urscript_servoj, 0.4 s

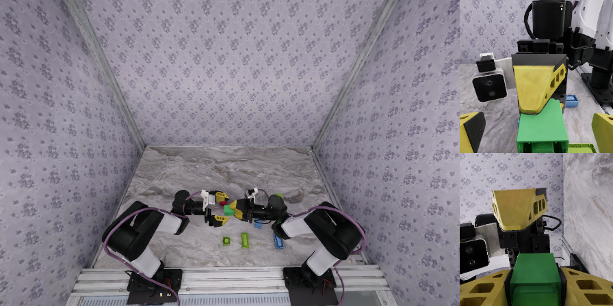R joints 35 95 22 71 -46 91, 227 6 156, 15 99 -4, -5 -3 -100, 31. L joints -28 94 23 72 64 -1, 222 24 168, -1 -100 -1, -100 1 1, 81. Camera -119 37 875, 68 -3 -73, -2 -100 3
servoj([0.6168, 1.6554, 0.3840, 1.2312, -0.8035, 1.5816]) # right
rq_move(170) # right
servoj([-0.4856, 1.6438, 0.4016, 1.2509, 1.1240, -0.0129]) # left
rq_move(32) # left

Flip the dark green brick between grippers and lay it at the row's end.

servoj([0.6160, 1.6441, 0.3800, 1.2568, -0.8104, 1.5801]) # right
rq_move(199) # right
servoj([-0.5031, 1.6715, 0.4288, 1.2459, 1.0798, -0.0216]) # left
rq_move(31) # left
